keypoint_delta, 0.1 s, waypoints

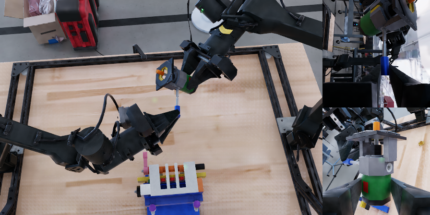R 54 594 356, -65 38 -66, -42 55 73, 40. L 25 583 261, 85 -12 51, -13 -99 -2, 11. Camera 904, -1 90 44, 100 1 0

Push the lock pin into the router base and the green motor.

R500500500483522528516479470 L500500506501511500499488500
